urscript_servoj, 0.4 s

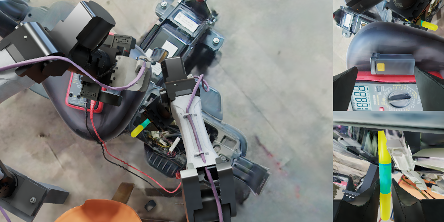R joints 39 144 119 -59 -22 58, 318 64 5, -17 35 -92, -34 -90 -28, 16. L joints -24 95 100 -65 15 53, 344 138 240, 33 -43 -84, -94 -22 -25, 87. Camera 131 -101 993, 24 13 -96, 46 -89 0
servoj([0.6742, 2.5163, 2.0693, -1.0354, -0.3907, 1.0165]) # right
rq_move(208) # right
servoj([-0.4172, 1.6599, 1.7426, -1.1426, 0.2666, 0.9213]) # left
rq_move(1) # left

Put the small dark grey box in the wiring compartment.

servoj([0.6701, 2.5603, 2.1165, -1.0150, -0.3326, 0.9705]) # right
rq_move(255) # right
servoj([-0.4327, 1.6673, 1.6844, -1.1151, 0.2625, 0.9159]) # left
rq_move(0) # left
